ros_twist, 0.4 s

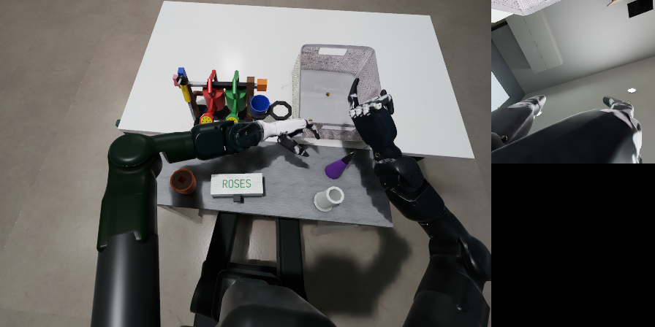R 555 -185 311, 100 -6 8, 3 94 33, 70, tips -15 66 175, -16 151 183, -23 96 122, -42 99 120, -60 102 115. L 456 -86 173, -36 -79 -50, 89 -45 6, 54, tips -4 88 170, -7 157 180, 4 105 117, 24 109 118, 42 111 116. Camera 171 60 717, 36 6 -93, 13 -99 -1

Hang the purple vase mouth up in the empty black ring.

right_twist: {linear: {x: -0.002, y: -0.007, z: 0.007}, angular: {x: 0.01, y: -0.01, z: 0.00}}
right_gripper: {position: 0.075}
right_thumb: {thumb_x: 0.000, thumb_y: 0.000, thumb_z: 0.000}
right_index: {index_x: 0.000, index_y: 0.000, index_z: 0.000}
right_middle: {middle_x: 0.000, middle_y: 0.000, middle_z: 0.000}
right_ring: {ring_x: 0.000, ring_y: 0.000, ring_z: 0.000}
right_little: {little_x: 0.000, little_y: 0.000, little_z: 0.000}
left_twist: {linear: {x: 0.016, y: -0.090, z: -0.069}, angular: {x: -0.05, y: 0.09, z: -0.01}}
left_gripper: {position: 0.058}
left_thumb: {thumb_x: 0.000, thumb_y: 0.000, thumb_z: 0.000}
left_index: {index_x: 0.000, index_y: 0.000, index_z: 0.000}
left_middle: {middle_x: 0.000, middle_y: 0.000, middle_z: 0.000}
left_ring: {ring_x: 0.000, ring_y: 0.000, ring_z: 0.000}
left_little: {little_x: 0.000, little_y: 0.000, little_z: 0.000}
